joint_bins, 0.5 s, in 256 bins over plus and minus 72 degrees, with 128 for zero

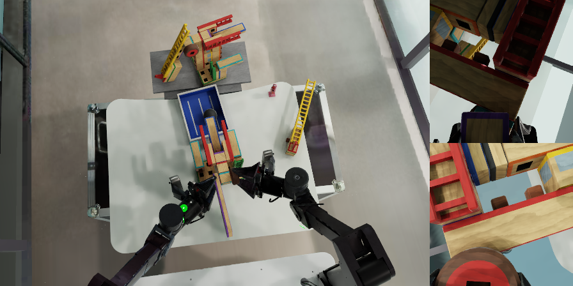R joints 15 96 33 48 -48 97, 340 -65 192, 41 89 -20, -38 -3 -92, 51. L joints -37 93 33 45 11 -104, 327 1 195, 63 -73 -25, 39 3 92, 31. Camera 150 25 1200, 29 -4 -96, -13 -99 0

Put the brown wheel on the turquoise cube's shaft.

132 121 125 122 140 127 96 123 131 124 139 118 122 43
